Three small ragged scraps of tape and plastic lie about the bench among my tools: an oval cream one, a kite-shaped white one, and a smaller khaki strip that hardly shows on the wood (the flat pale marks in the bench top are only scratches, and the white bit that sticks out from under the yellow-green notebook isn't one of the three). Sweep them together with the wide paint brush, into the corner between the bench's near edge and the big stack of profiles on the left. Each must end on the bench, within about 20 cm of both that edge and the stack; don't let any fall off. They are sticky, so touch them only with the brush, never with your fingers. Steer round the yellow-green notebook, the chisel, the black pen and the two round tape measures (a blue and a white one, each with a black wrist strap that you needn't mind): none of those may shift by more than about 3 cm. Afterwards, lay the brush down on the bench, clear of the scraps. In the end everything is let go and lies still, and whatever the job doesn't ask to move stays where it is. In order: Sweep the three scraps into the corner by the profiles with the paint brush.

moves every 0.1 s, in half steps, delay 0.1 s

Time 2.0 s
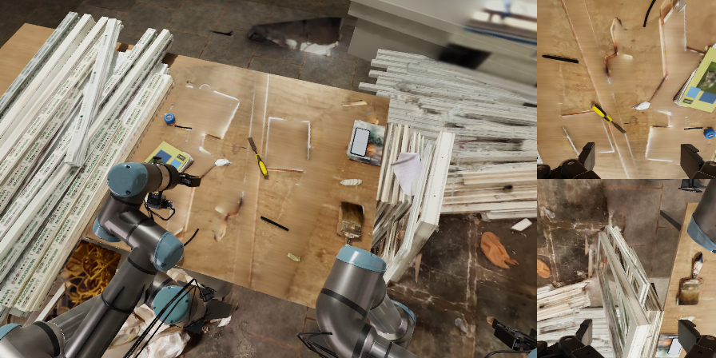C565 R657709243511588547403500525088 L427708352512588546404499527087

R502496498
hold
hold
hold
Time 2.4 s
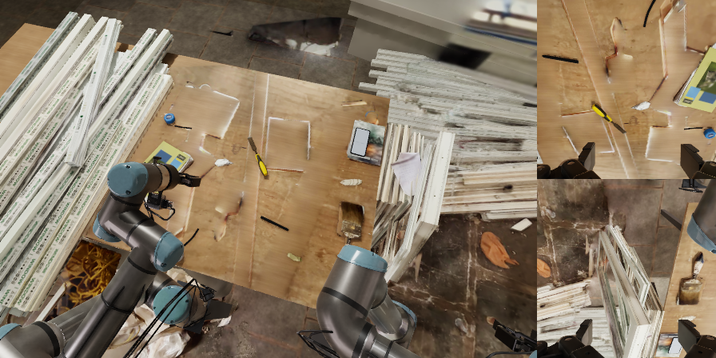C565 R657709242512588547403500525088 L427708352512588546404499527087

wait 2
L504500504500502502500
L513504513500508504500
L531508527501516510500
L551514545504526516500
L577520563506538523500
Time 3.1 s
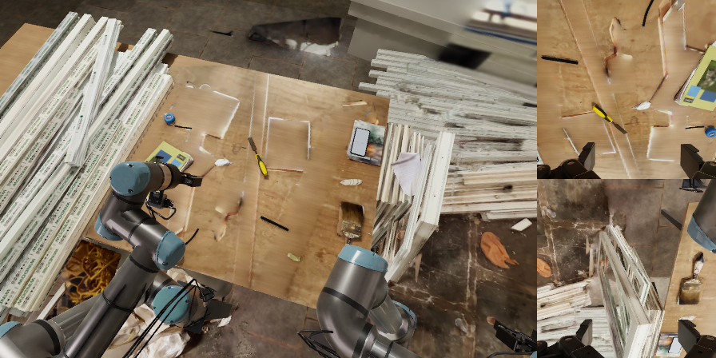C565 R657709242512588547403500525088 L428709353512588546405498530087

L602530578507548531500
L632540589510560539500
L658552597511570545500
L687566600511580551500
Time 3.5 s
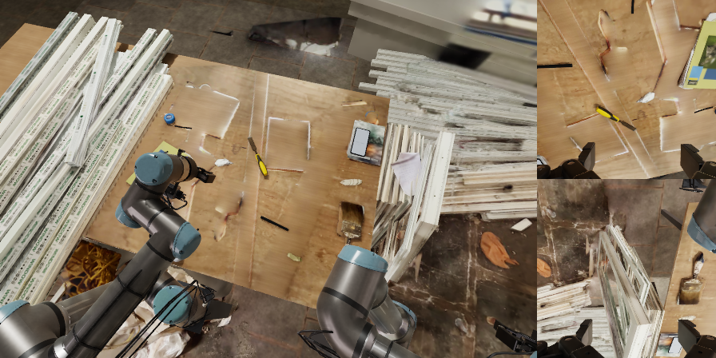C565 R657709242512588547403500525088 L439712361510588546413485547087

L713580597514588555500
L738596591514596561500
L691578565511574547500
L708590553513580551500
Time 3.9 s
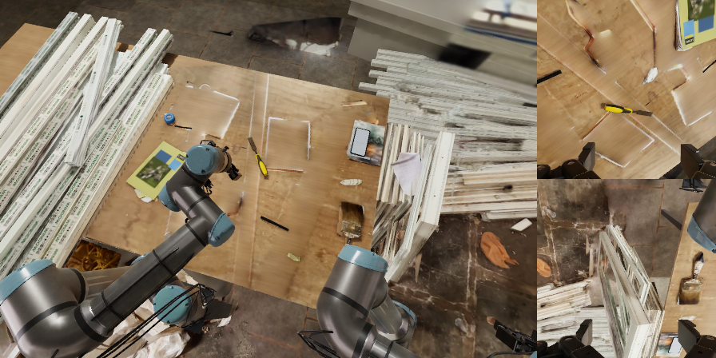C565 R657709242512588547403500525088 L463721373507588547440466572087

L725604540516584555500
L682584528512568543500
L711604517515578551500
L733622501516586555500
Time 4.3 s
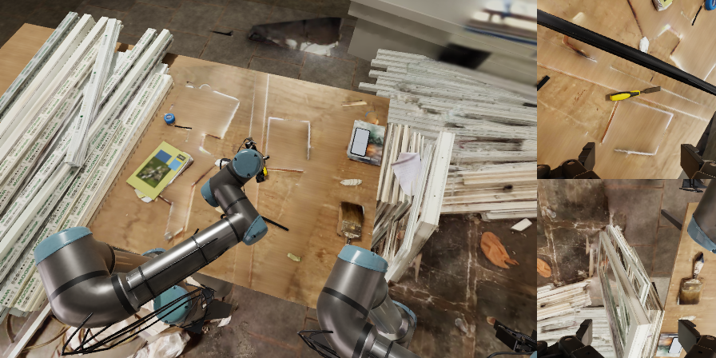C565 R657709242512588547403500525088 L488733379504586550474452584087

L690602495513570545500
L715622478515580553500
L731642459518586558500
L687616461515570547500
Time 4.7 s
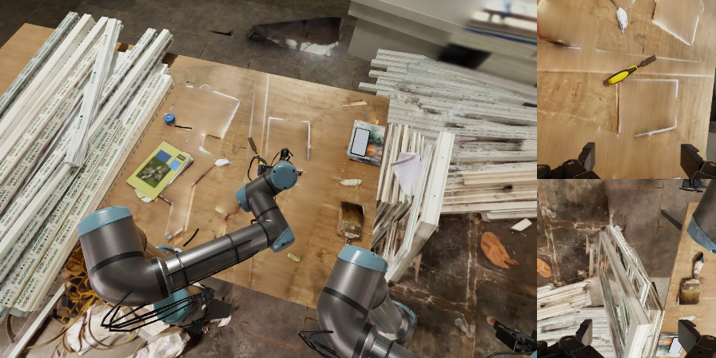C565 R657709242512588547403500525088 L512746378503584554512446583087

L705636441519578552500
L713652418522586556500
L670624431517568547500
L682644409519576552500
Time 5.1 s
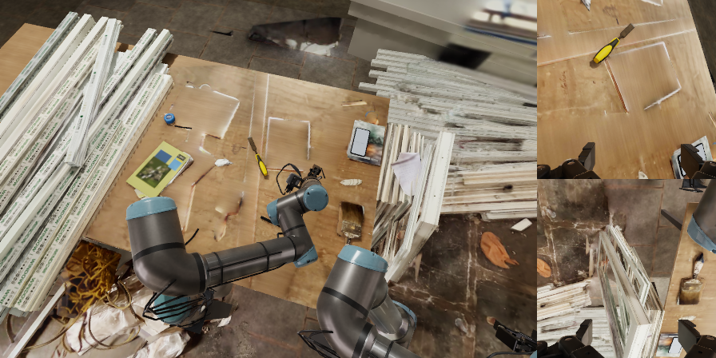C565 R657709242512588547403500525088 L537762372504581559550447569087

L682656389522580556500
L644626409519564544500
L648642389521570548500
L642650377523572550500
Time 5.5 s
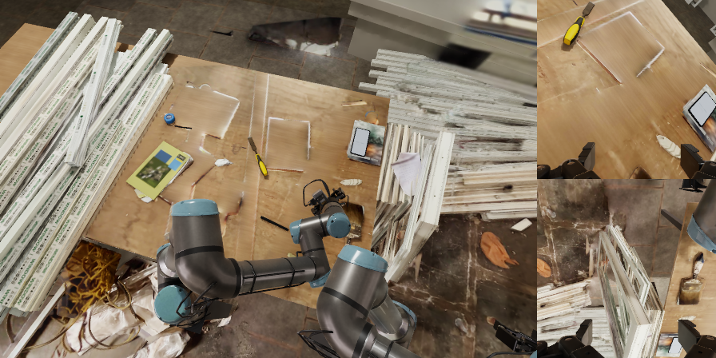C565 R657709242512588547403500525088 L558779361506577564578457545087

L643664359528576556500
L611630386523560544500
L601632381523560544500
L588628381522556542500
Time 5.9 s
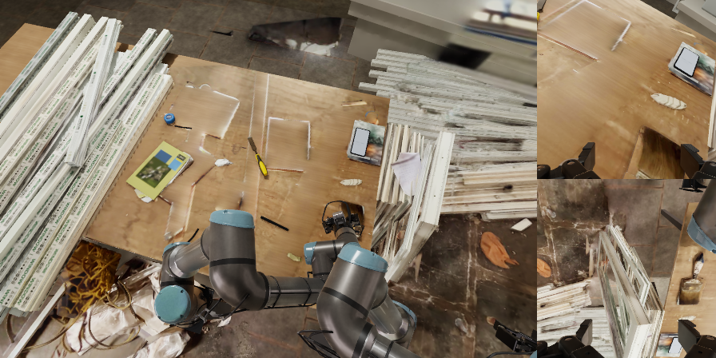C565 R657709242512588547403500525088 L574797346510572569595472516087

L582628377522556542500
L572624380522554540500
L559610391522548536500
L545590409517540528500
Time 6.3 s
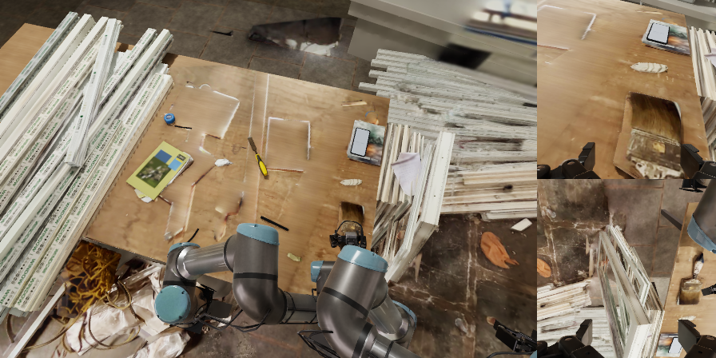C565 R657709242512588547403500525088 L583812332514567572599488492087

L532566435514528521500
L520542458509518513500
L512524475505510508500
L507514487502506504500
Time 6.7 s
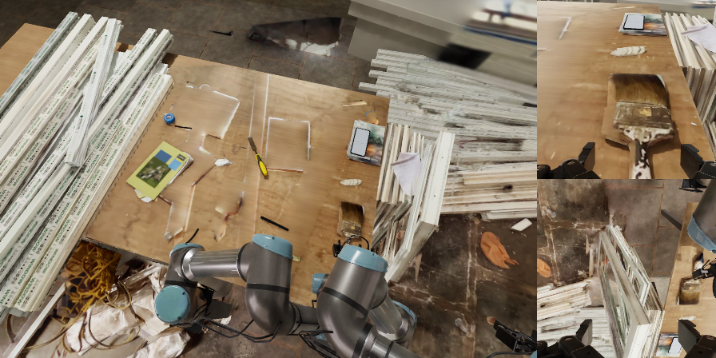C565 R657709242512588547403500525088 L588821323517565574598499478087

L505506493
L504504498
hold
hold
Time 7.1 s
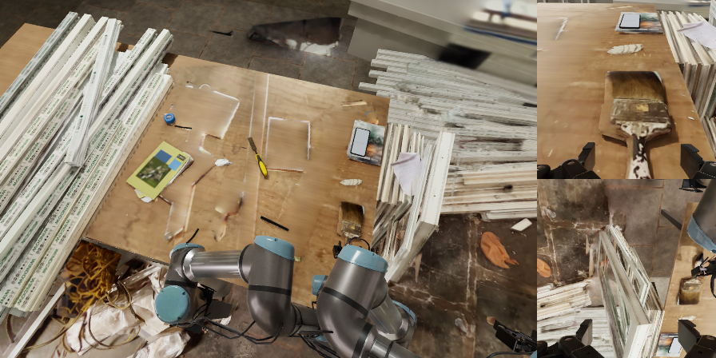C565 R657709242512588547403500525088 L588822322518564574597500476087

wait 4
L500510504
L503522508
L505532514
L506538518500498500500
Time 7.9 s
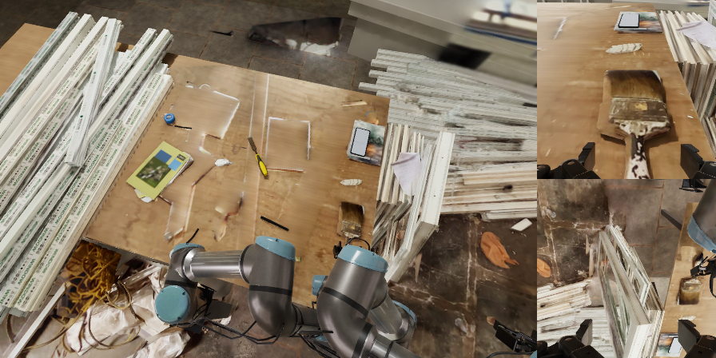C565 R657709242512588547403500525088 L589823322518564574597500476087

L506534516
L506536516
L506538516
L506540518500496500500
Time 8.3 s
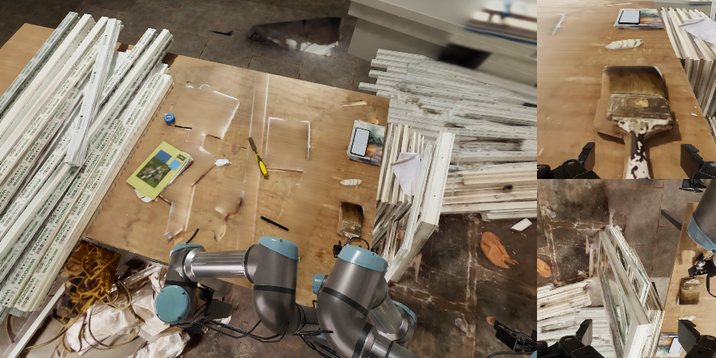C565 R657709242512588547403500525088 L590827324518564575597500477087

L506542519
L504536516
L503530512500498500474
L501524510500498500474
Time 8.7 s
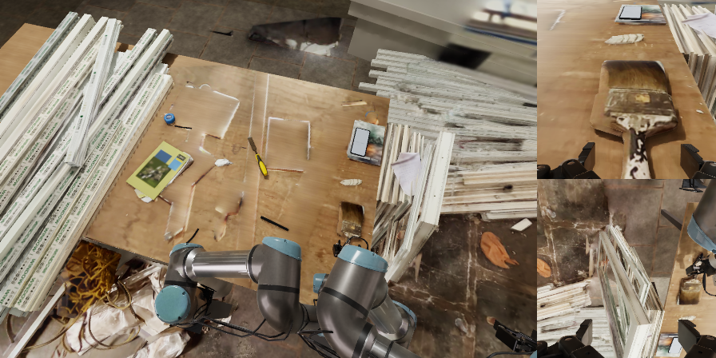C565 R657709242512588547403500525088 L590832326517564575598500478087

L501516506500500500460
L500510504500500500460
L500506502500500500460
L498502502500500500460
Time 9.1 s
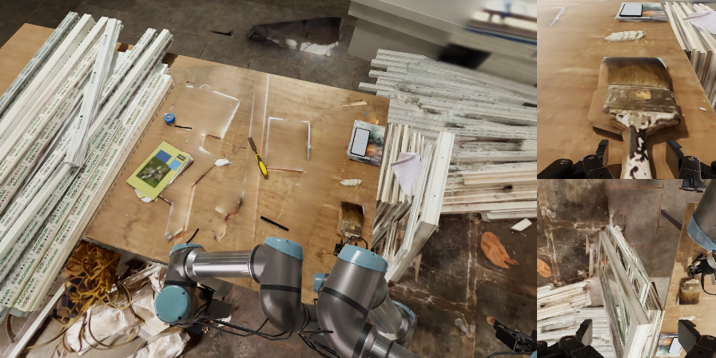C565 R657709242512588547403500525088 L591834327517564575598500478057

L498502502500500500460
L498500502500500500460
L498500502500500500460
L498500502500500500465
